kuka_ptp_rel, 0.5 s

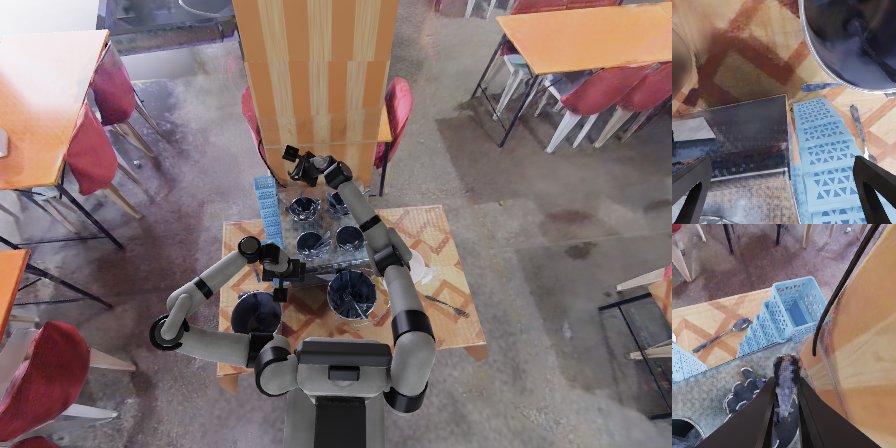R joints -61 -10 -24 -65 -11 47 -68, 601 174 446, 18 69 -70, 98 -16 9, 14. L joints 51 114 81 -133 13 -49 -82, 307 188 268, 1 1 -100, -2 100 1, 89. Camera -121 23 1398, 50 0 -87, 4 -100 2

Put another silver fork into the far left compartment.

R: PTP_REL {A1 3.36, A2 0.90, A3 -1.58, A4 -2.08, A5 0.17, A6 -0.71, A7 1.86}
R: GRIP(7.3)
L: GRIP(89.7)
